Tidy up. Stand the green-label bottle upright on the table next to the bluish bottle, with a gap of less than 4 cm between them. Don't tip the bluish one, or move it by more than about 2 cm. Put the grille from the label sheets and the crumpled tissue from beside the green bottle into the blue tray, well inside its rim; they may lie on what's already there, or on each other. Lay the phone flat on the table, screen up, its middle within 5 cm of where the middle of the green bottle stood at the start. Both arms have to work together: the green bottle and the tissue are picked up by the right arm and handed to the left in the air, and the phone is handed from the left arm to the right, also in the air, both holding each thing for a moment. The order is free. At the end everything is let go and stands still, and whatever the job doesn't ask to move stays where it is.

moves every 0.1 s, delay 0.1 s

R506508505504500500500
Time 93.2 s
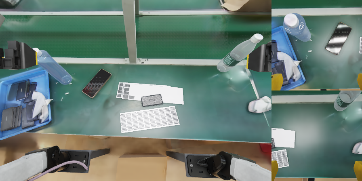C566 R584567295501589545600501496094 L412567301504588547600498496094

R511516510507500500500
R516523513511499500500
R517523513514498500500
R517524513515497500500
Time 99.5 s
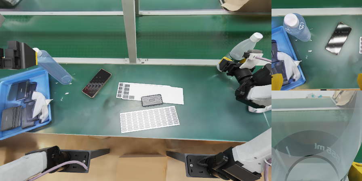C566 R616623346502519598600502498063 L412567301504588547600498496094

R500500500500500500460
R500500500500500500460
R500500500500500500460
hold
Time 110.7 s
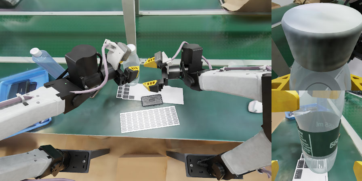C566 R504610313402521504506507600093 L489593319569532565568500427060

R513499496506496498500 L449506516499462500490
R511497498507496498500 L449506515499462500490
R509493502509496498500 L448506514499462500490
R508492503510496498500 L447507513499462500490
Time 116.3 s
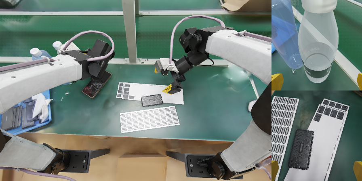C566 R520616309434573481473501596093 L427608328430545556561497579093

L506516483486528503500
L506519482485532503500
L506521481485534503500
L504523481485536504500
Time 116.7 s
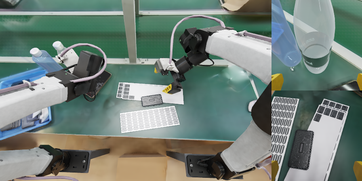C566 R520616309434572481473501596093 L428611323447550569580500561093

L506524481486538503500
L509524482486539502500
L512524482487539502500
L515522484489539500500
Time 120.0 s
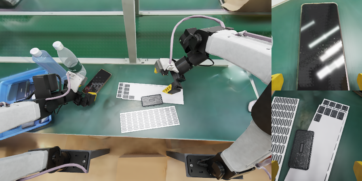C566 R520616309434572481473501596093 L433638310538572558584499446093

L503510506498497500500
L502509505498497500500
L502509504498497500500
L502508504498497501500
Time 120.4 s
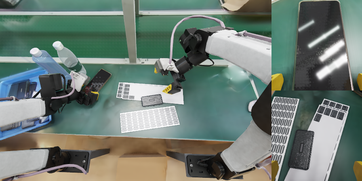C566 R520616309434572481473501596093 L434640312538572558584499446093

L502508503498497501500
L502507503
L500506502498498500500
L499504500498498500500
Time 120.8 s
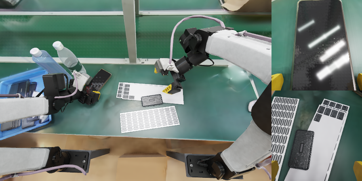C566 R520616309434572481473501596093 L435642313538572558584499446093

L499502500
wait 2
L499502499
L499502499
L499502499
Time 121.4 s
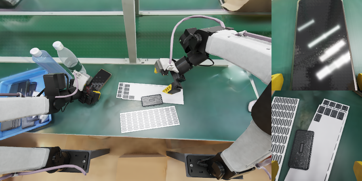C566 R520616309434572481473501596093 L435642314538572558584499446093

L500502499
hold
L501501499
hold
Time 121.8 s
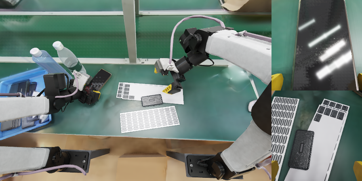C566 R520616309434572481473501596093 L435643314537573558585499447093

hold
hold
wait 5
L500501499500500500460
L500501499500500500460
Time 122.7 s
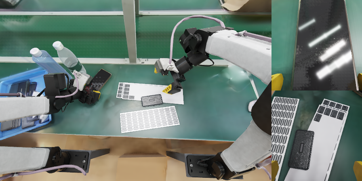C566 R520616309434572480473501596093 L435642314537573558585499447076

L499501499500499500460
L499501499500500500460
L499501499500500500460
hold
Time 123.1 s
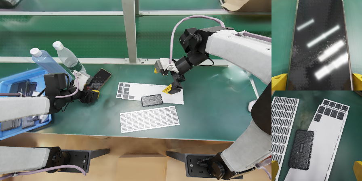C566 R520616309434572480473501596093 L435643314537573558585499447077

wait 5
L500501498
L500501498
L500501498
hold
L501501498
hold
L501491498
L502482498
L507473496500504500490
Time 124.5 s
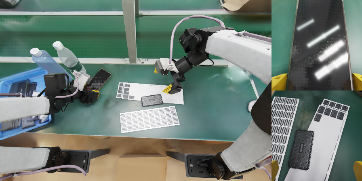C566 R520616309434572480473501596093 L435642313537573557585498447077

L512466499503508500490
L524464499506516500490
L535462498509522499490
R494501498 L545459496510529498490
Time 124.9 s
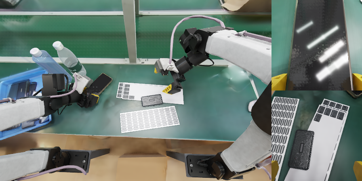C566 R520616309434572480473501596093 L438640305540579547581494442077

R488503496 L550456494511532497490
R478506493 L553454494512534496490
R471506491 L554454492513534494490
R470505490498502499500 L550456493512531494490
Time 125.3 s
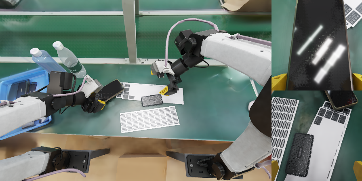C566 R515618307434572480470499595093 L452635297552579532560492420077

R472503490497503499500 L546458494511529494490
R479501493497504499500 L538461498511523494490
R484500495498504499500 L532464502511519493490
R492498498498504499500 L523470505509512494490
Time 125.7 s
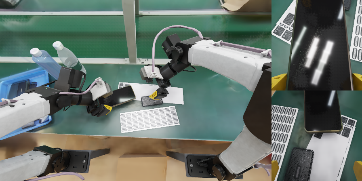C566 R506621304434572479469500595093 L463630292560578519537493407077

R497497499499504499500 L517473507508508494490
R500496501499503499500 L513475509507505494490
R500496501 L511476509506504494490
R500494502 L511476509506504494490
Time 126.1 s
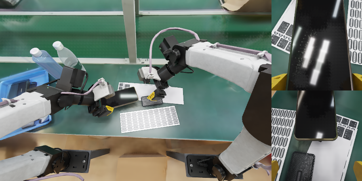C566 R504622303434572478471502596093 L465629291562577516532495405077

R500495502 L511476510506504495490
R500495503 L509479508506503495490
R500495502 L506486504504502497490
R500495502 L503493501
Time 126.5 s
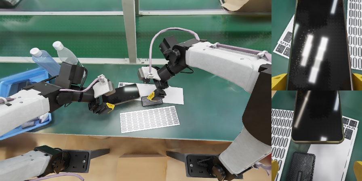C566 R504622303434572478472503596093 L468624293566573518529498404077

R500495503 L501497501
R499495503
R499494502
R499494502
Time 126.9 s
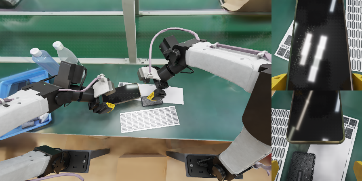C566 R504622303435573479472503596093 L468623293566573518528498404077

R499495502
R499496502
R499497502
R499498501
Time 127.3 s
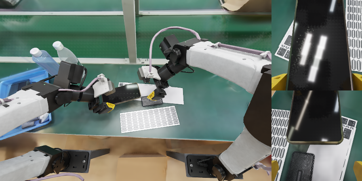C566 R504621304434573480472502596093 L468623293566573518528498404077

hold
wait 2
R488502496
R478503492
R479503491
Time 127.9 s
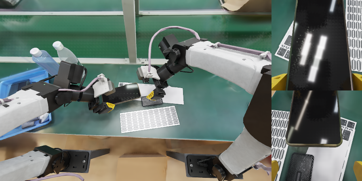C566 R500620303434572480471500596093 L468623293566573518528498404077

R482505490
R486507493498503499500
R486508492498503498500
R489510489496502498500
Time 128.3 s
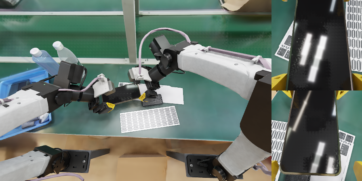C566 R494620302433572481471498596093 L468623293566573518528498404077

R493511489496502497500
R496512491496502497500
R497513492496502497500
R497513492496502498500
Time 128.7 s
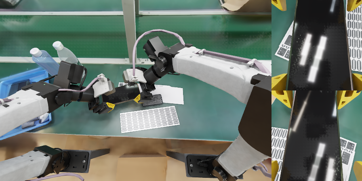C566 R490619300433572481471498596093 L468623293566573518528498404077

R496513492497501498500
R497514491496501498500
R500514492496501497500
R503515493496501497500
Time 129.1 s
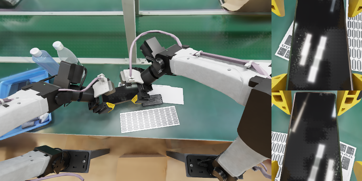C566 R487619300433572482472498596093 L468623293566573518528498404077

R505515495496501497500
R505514495496501497500
R505514495497501497500
R505514495497501497500
R504514495497501498500
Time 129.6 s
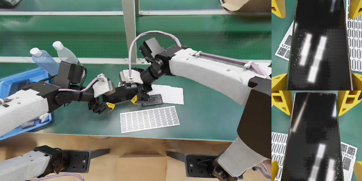C566 R487620299433572482472499596093 L468623293566573518528498404077

R503510497
R502506498
R501504499
R500503500
